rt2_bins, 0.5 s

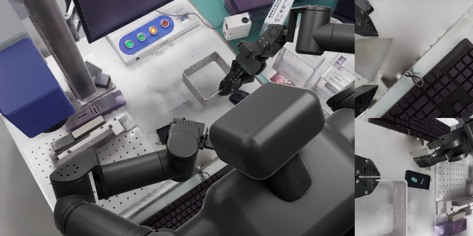R 341 -198 96, -1 70 -71, 100 1 -1, 3. L 249 4 5, 0 0 -100, -71 70 0, 83. Camera 3 209 1117, 31 -21 -93, -57 -82 0

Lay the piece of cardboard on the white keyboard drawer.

0 121 163 127 128 128 128 255 137 171 174 125 135 171 49
